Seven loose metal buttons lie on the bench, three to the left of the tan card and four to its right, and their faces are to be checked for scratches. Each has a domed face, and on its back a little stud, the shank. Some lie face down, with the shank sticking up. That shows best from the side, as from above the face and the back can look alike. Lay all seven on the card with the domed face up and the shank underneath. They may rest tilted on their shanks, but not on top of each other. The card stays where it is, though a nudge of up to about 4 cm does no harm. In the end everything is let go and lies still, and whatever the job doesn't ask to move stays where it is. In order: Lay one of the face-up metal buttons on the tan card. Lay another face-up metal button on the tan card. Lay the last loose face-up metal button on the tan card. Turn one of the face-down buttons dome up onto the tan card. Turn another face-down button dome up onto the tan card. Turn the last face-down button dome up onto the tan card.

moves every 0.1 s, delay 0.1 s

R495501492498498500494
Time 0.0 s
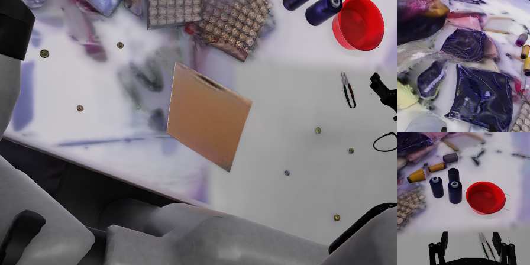C570 R667661307506555583600497495071e639649179 L517672378544562565583499445071e467650261

R490502484496497499494
R486504477495496498488
R483507473494495499488
R483510471493494499488
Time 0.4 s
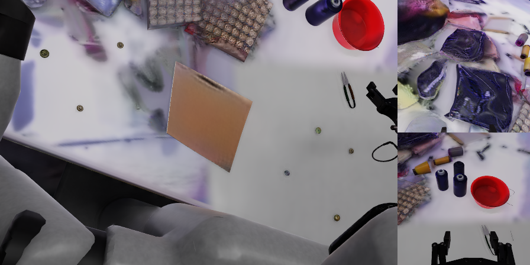C570 R663662300503559581600496499060e639647174 L517672378544562565583499445071e467650261

R483511472493494498488
R484512472493495498488
R484513472493495498488e503480473
R484515472493495499488e504478474
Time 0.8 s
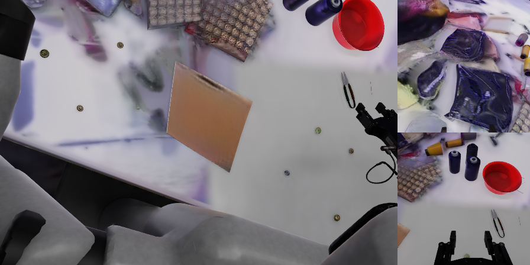C570 R656666290498566575600495507043e640641165 L517672378544562565583499445071e467650261

R484517472493494498491
R485518473493494498495
R485519474493494499500
R485520475494495499500
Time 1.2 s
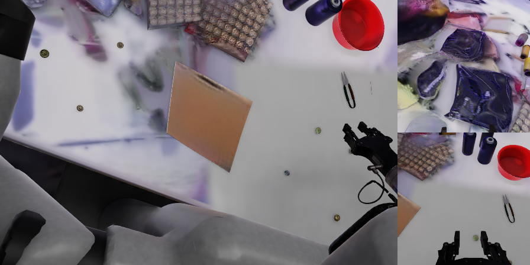C570 R650672279494572569599494516033e640634156 L517672378544562565583499445071e467650261

R485521475494495498500
R485522476493494499500
R485523477493494499500
R487524479493495499500
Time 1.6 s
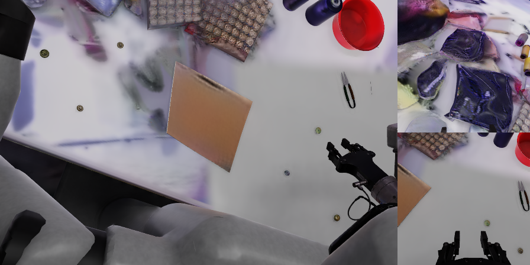C570 R644680270491578562597493523033e640628151 L517672378544562565583499445071e467650261

R487524479493495499500
R489522482493494498500e510487498
R491522484493494499500e512488501
R493520487493494499500
